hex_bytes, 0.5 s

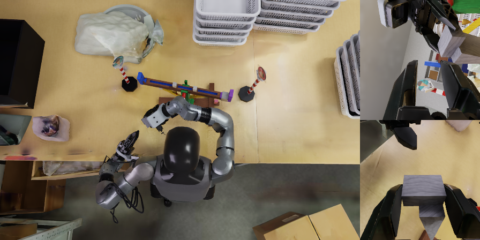R -129 1142 248, -71 67 -23, -54 -30 79, 44. L -182 1140 196, 57 -39 72, 22 92 33, 25. Camera 1340, 0 98 22, 100 0 0

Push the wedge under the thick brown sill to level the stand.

8AA8B979776B8E69B1FFF800800800800800800AFB
